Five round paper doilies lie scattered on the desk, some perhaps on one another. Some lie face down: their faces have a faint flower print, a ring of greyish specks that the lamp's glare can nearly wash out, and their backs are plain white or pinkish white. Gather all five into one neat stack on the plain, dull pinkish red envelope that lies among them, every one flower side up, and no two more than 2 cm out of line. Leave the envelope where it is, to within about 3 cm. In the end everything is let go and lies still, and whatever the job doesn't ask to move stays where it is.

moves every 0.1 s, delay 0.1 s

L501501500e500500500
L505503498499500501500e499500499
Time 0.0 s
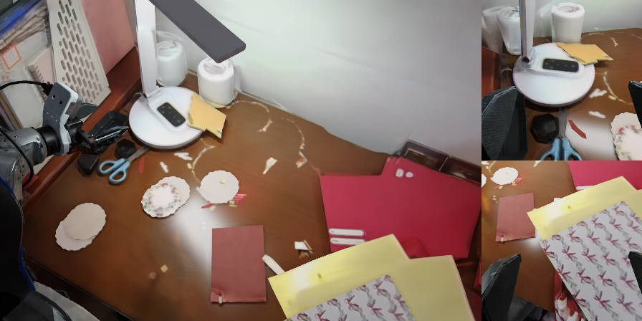C554 R533644283507556582599503489083e500638222 L444654385562536569575496434082e411658315

L511507495499501502500e497500499
L518512490497503503500e496500498
L522515487497504504500e495500497
L525519483495504505500e494500497
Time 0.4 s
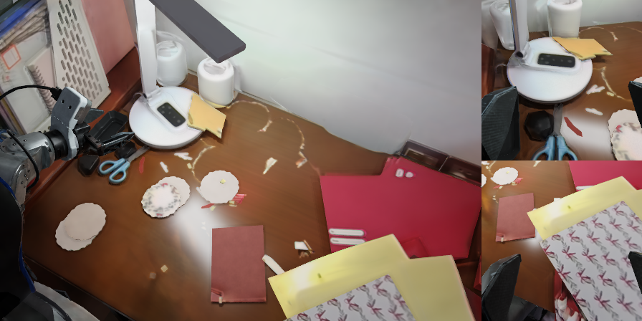C554 R533644283507556582599503489083e500638222 L448657383561539568575497434082e410658315

L526524478494504506500e493500496
L526527473492505507500e493500496
L524530469492505507500e493501495
L520531466491505508500e493501495
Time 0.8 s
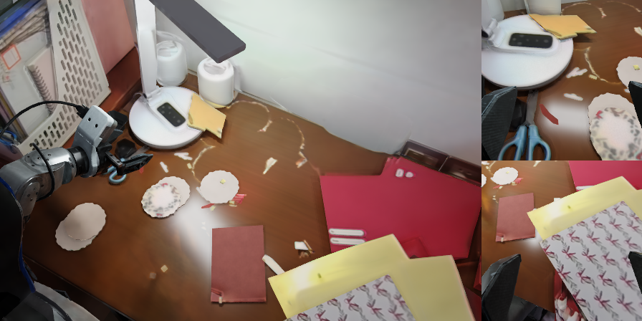C554 R533644283507556582599503489083e500638222 L456666376560549563573498432082e408658313

L517531465492505509500e493501495
L513528466492505509500e495500496
L509524469493505508500e495500496
L506519475494504506500e496500497
